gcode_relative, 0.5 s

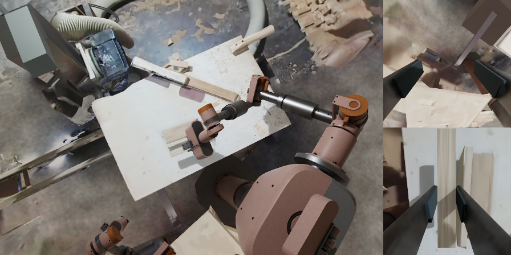R 394 -33 144, 20 29 -94, 83 -56 0, 25. L 442 419 133, -2 1 -100, -1 -100 -1, 78. Camera 339 37 1275, 8 -13 -99, -83 -56 0

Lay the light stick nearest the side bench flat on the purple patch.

T1 G91 G1 X19.6 Y-11.5 Z12.5 A0.1 B0.0 C-3.1 S0.0
